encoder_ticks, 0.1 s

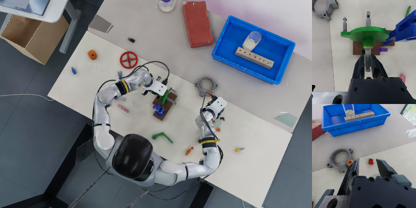R joints -50 -61 52 6 101 15 -51, 397 -245 88, 74 -29 -61, -37 -93 -1, 41. L joints -82 42 -79 26 -34 19 -64, 327 40 80, -5 -48 -88, -99 13 -2, 12. Camera 49 -72 1468, 16 7 -98, 40 -91 0
1479,1349,2640,2114,3202,2213,1467,41,1115,2526,1151,2344,1659,2265,1324,12

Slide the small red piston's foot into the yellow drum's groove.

1504,1419,2636,2167,3158,2151,1406,41,1115,2526,1151,2344,1659,2265,1323,0
